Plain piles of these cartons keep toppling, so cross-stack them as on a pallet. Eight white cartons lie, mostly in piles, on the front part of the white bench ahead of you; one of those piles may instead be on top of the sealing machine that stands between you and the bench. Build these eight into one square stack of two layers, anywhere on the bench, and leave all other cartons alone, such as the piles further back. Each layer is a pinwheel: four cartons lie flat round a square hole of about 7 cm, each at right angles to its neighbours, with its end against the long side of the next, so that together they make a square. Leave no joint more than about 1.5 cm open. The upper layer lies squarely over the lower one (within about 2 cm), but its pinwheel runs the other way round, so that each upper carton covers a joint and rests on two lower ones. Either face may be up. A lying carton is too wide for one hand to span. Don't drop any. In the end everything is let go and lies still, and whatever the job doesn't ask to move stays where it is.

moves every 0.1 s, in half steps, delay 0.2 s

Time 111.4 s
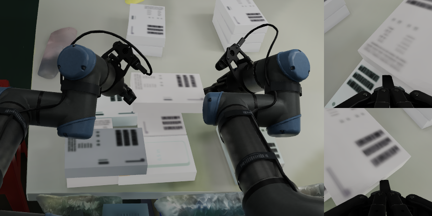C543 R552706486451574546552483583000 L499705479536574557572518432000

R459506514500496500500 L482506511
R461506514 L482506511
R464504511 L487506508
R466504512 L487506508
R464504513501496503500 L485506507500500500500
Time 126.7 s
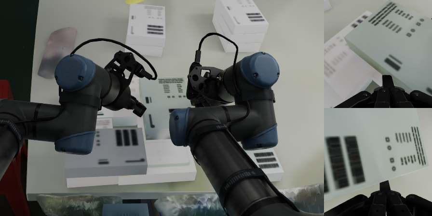C543 R542700467470581550507449586000 L507700461545573551575500434000

R454494505 L476498502
R456494506 L476498502
R456494506 L476498502
R456494506 L477498500
R460496505 L483498500
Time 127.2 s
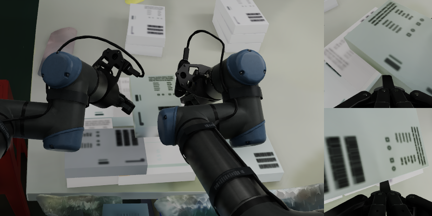C543 R534700468470581550507449586000 L499700462545573552575500434000

R461496503 L483498500
R458496505 L480498502
R454494505 L475498504
R454494505 L475498504
R456494504 L478498503498500499500
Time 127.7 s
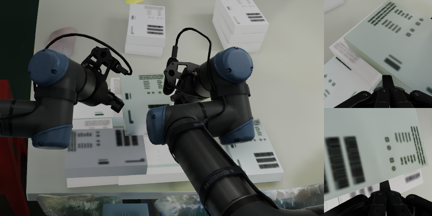C543 R528700469470581550507449586000 L493701463545573551575500434000

R456494504 L476498502
R454494505 L475498504
R458494505 L480498504
R461494503500496500500 L482496504
R461496503 L482498502
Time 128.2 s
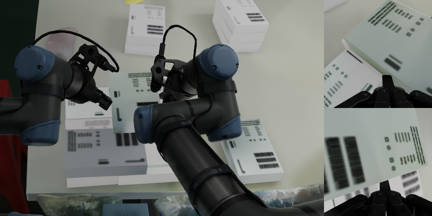C543 R520700471470581550507449586000 L485700464544574551576500435000

R456496504 L477498505
R454496505 L475500504
R454494503 L475500504
R454494505 L475502504
R456494504 L477502505
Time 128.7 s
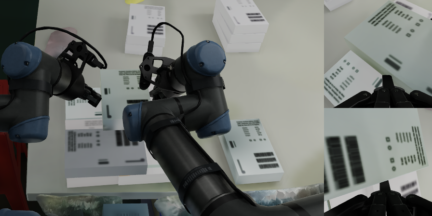C543 R514700472470582550506450586000 L479700465544574551576500435000

R461494503 L482502504
R461496502 L482504502
R459494503 L480504504
R454494505 L475504504
R454494505 L475504504
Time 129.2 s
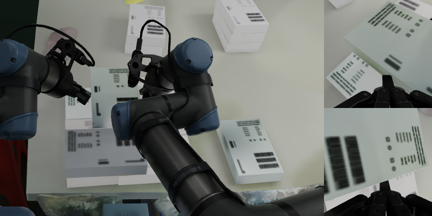C543 R507700473470582550506450586000 L472700466544574551576500435000

R454496503 L475504504
R454496503 L477504505
R454494503 L477504507
R461494503 L482504504
R461494502 L482504504
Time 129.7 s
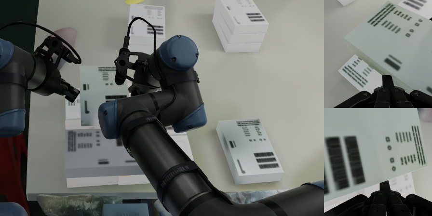C543 R500700474470582550506450586000 L465700467544574551576500435000

R459494503 L480504504
R454494503 L475504506
R454494503 L475504504
R454496503 L477504505
R454494503 L475504504
